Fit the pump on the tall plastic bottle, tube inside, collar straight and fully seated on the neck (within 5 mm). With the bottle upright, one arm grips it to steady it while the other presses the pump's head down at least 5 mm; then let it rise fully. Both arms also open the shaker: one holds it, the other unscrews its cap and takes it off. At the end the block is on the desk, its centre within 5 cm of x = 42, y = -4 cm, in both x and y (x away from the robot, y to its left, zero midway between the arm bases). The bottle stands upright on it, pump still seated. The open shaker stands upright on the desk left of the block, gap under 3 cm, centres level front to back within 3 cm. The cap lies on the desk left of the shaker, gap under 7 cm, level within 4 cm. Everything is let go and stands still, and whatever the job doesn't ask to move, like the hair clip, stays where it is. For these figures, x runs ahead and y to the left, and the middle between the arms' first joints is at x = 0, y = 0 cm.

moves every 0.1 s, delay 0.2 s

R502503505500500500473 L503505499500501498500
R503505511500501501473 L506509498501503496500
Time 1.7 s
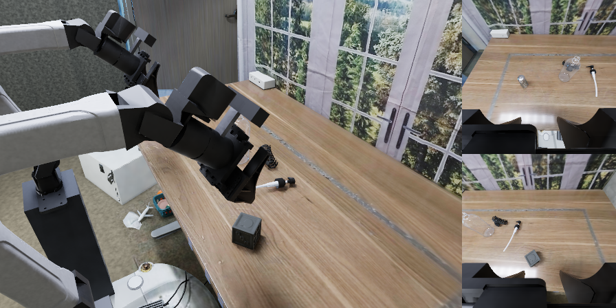C535 R505600360563567540552502414072 L443601467564568537550500413075

R507512524500501502484 L512521496502506493500
R511519534500503504505 L516535493502509491500
R513521531499504504500 L516537493501509492500
R515523531499505504500 L520534493502511490500
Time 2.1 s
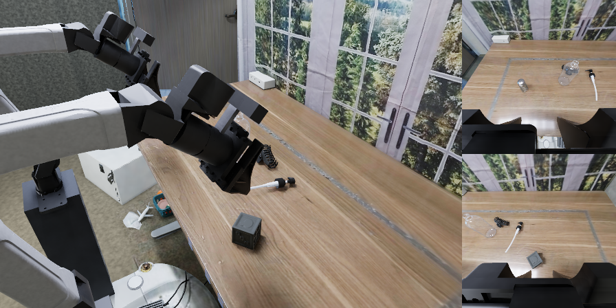C535 R506600365563566541553503415046 L445602468568563538549500413075

R516520532499506503500 L524528494503512487500
R517519536500506503500 L525527493504512485500
R517522539500506504500 L525529492504513485500
R516525538499507504500 L527529492505513484500
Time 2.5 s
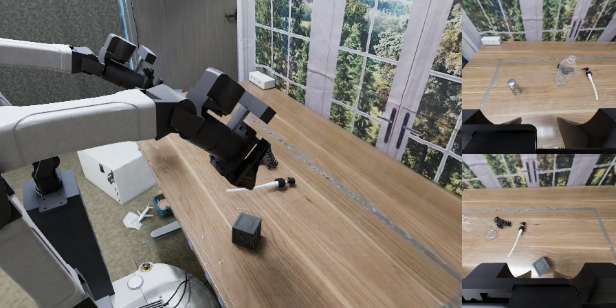C535 R509606375560569539551504414045 L449613466576556533542497409075

R516525536499507504500 L527529493505514485500
R515526537499507505500 L528532493504514486500
R515527537499507505500 L527533492504514486500
R515527536499507505500 L525530491504514486500
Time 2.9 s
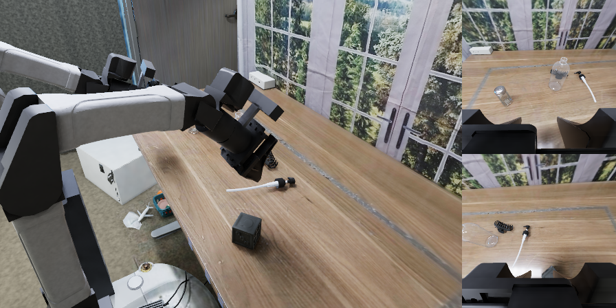C535 R513611388559571537548506413045 L456621465586543527532495405075

R513529535498507506500 L525528490505514485500
R513531535498507506500 L525524490505514484500
R511531532497507507500 L523522490505513484500
R509537529496508509500 L522519489505513484500
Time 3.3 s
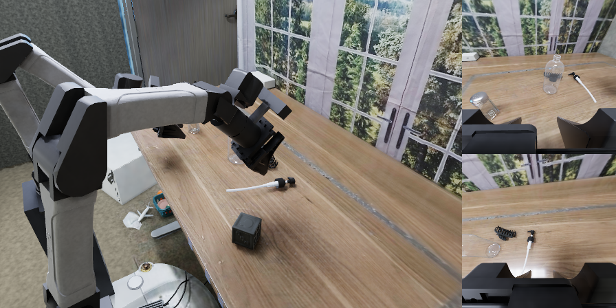C535 R519616400559572536544508411045 L464631464593531518521494402075

R507540526495508510500 L521515489505513484500
R506541522494508511500 L518512489505512485500
R500537511493506510500 L511507489503509489500
R498536506493506510500 L512502490502508490500
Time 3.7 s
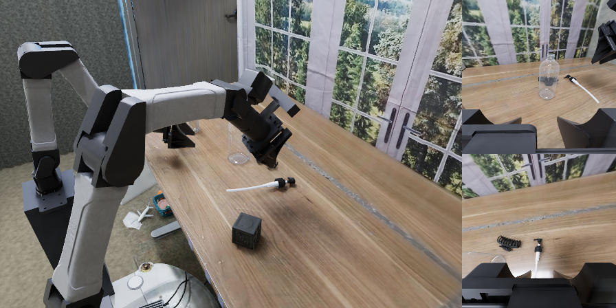C535 R525620413559573535539512409045 L472638463598517509510497401075

R497535503493506509500 L514500492501507491500
R499534505493505509500 L515505492500507493500
R498536503493505509500 L513509492499507496500
R496535501493504509500 L510509490499506497500
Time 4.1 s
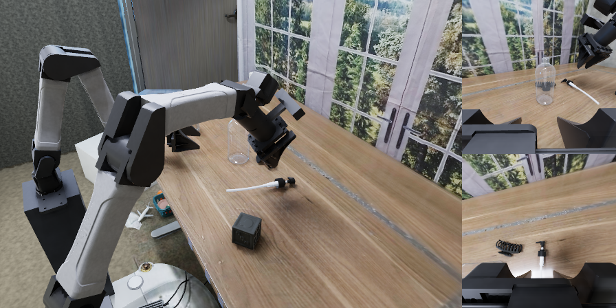C535 R528624418557576532534514407045 L476638463600506505504501400075

R494534499493503508500 L508510490499506498500
R493531497493503507500 L505511490498505499500
R493530497493502507500 L505513490497505500500
R495530497493502507500 L506513490497504501500
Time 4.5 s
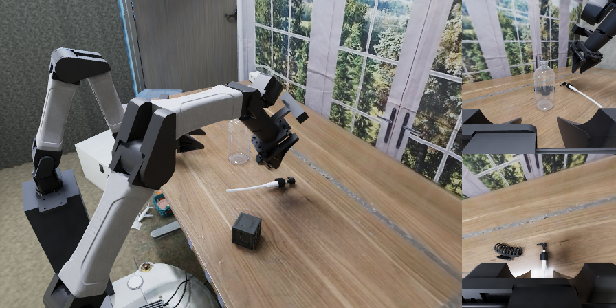C535 R530627421556577531531515406045 L480637463600501501501503400075

R496531498493502507500 L508514491497504501500
R495532497493502507500 L506515491497504502500
R493531495493502507500 L503516492497503503500
R492529494493502506500 L500516492496503503500
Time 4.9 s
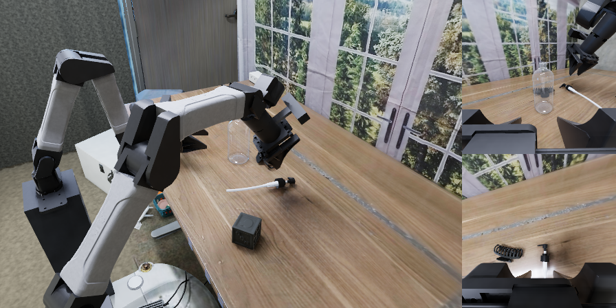C535 R531628422555578530530515406045 L482637463600498500500503400075

R492527494493502506500 L499516491496503503500
R493526494494501505500 L499516491496503503500
R493526494494501505500 L499516492496503504500
R493526494493501505500 L499516492497503504500
